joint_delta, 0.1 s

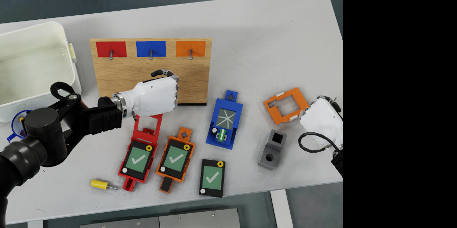R joints 51 -63 -5 85 -139 -14 -16, 439 -395 66, 22 -15 -96, 70 72 4, 17, tips -63 125 174, -72 165 191, -67 123 143, -86 121 132, -107 126 124. L joints -87 11 15 -57 141 25 -11, 511 -3 140, 45 -6 -89, -10 -99 2, 0, tips 30 124 189, 33 162 198, 40 128 150, 61 130 141, 81 136 135. Camera 92 -1 1117, 35 -3 -94, -8 -100 0

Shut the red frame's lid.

R448579473384427441441483t500500500i500500500 L538437545631517587519500i500500500r500500500
